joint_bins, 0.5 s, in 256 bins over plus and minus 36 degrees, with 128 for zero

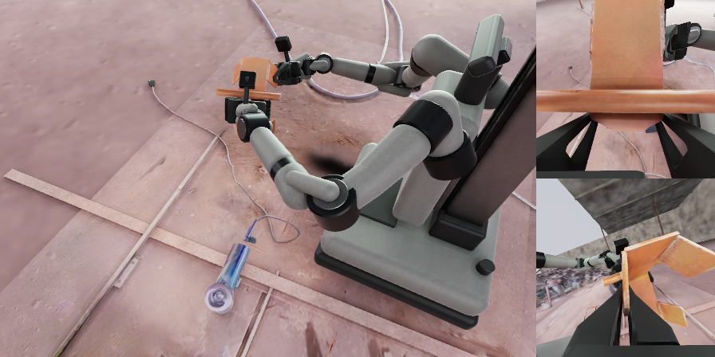R joints -11 38 -9 -106 66 20 -69, 486 -70 466, 7 94 35, 94 5 -33, 6. L joints -55 56 -52 -107 54 19 -34, 509 38 432, 30 -81 -50, -94 -34 -2, 80. Camera 100 756 1145, 27 -55 -79, -90 -44 0

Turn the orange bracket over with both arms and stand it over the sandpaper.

155 92 131 149 150 122 113 0 81 87 116 155 101 208 103 108
